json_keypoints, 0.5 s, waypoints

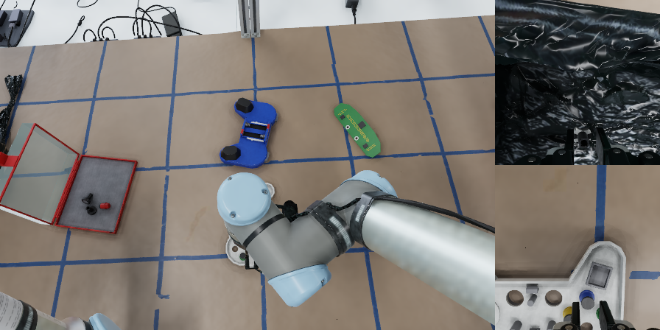R 329 17 60, 0 0 -100, -100 -1 0, 21. L 515 795 65, -8 -2 -100, -99 13 8, 23. Camera 171 -12 823, 42 4 -91, -3 -100 -6
{"right": {"points": [328.8, 16.6, 179.9, 349.1, 16.8, 59.9, 308.2, 16.3, 59.9]}, "left": {"points": [525.0, 797.2, 184.6, 494.0, 797.5, 66.7, 536.7, 792.0, 63.3]}}

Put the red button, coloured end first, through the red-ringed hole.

{"right": {"points": [328.9, 16.6, 179.9, 349.1, 16.8, 59.9, 308.4, 16.4, 59.9]}, "left": {"points": [524.3, 796.6, 300.9, 493.2, 796.8, 183.0, 536.2, 791.3, 179.7]}}
